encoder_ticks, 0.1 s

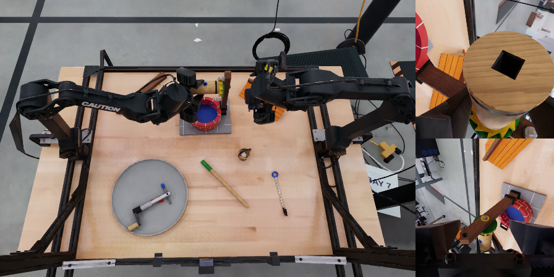R joints -5 80 75 -56 34 -23, 122 -152 247, 60 36 -72, -76 -2 -65, 79. L joints 9 98 60 11 -36 -126, 164 6 189, 68 -62 -38, 49 1 87, 44. Camera -304 6 933, 36 -2 -93, -2 -100 2
1993,2960,2896,1406,2432,1783,79,2146,3165,2733,2169,1638,615,44

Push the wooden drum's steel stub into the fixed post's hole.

1993,2960,2896,1406,2432,1783,80,2146,3163,2730,2172,1640,616,62
